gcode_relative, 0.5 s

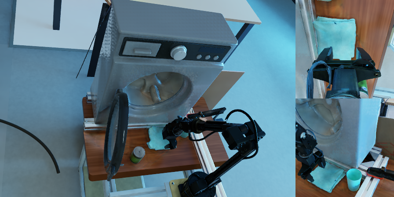R 216 38 59, 17 1 -98, -98 -2 -17, 50. Camera -203 497 918, 54 -37 -75, -21 -93 31

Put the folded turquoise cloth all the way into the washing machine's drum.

G91 G1 X-6.6 Y-2.0 Z-25.6 A-0.5 B1.4 C-0.1 S50.2
